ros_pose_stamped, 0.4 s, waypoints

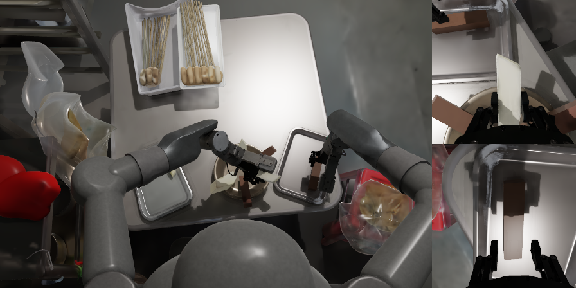R 406 -299 72, -13 4 -99, 25 97 0, 41. L 363 -101 107, -23 -63 -75, -92 38 -4, 26. Camera 78 29 1347, 30 1 -95, 0 -100 -1
right_pose: {position: {x: 0.4060, y: -0.2985, z: 0.0718}, orientation: {x: -0.123, y: -0.990, z: -0.010, w: 0.068}}
right_gripper: {position: 0.0405}
left_pose: {position: {x: 0.3635, y: -0.1015, z: 0.1065}, orientation: {x: 0.514, y: -0.780, z: 0.214, w: 0.286}}
left_gripper: {position: 0.0255}

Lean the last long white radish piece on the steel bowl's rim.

right_pose: {position: {x: 0.4062, y: -0.2983, z: 0.0719}, orientation: {x: -0.123, y: -0.990, z: -0.010, w: 0.068}}
right_gripper: {position: 0.0417}
left_pose: {position: {x: 0.3623, y: -0.1068, z: 0.1036}, orientation: {x: 0.510, y: -0.779, z: 0.218, w: 0.292}}
left_gripper: {position: 0.0188}
